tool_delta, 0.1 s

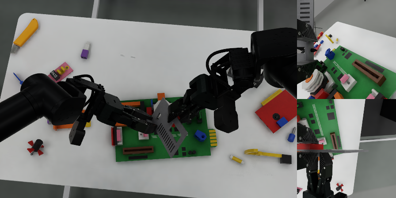R 69 956 255, -56 79 -25, -83 -53 17, 15. L 3 1022 254, 83 53 -17, -28 66 70, 38. Camera 1158, 0 95 31, 100 0 0

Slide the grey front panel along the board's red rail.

R500500500500500500487 L500500500500500500490
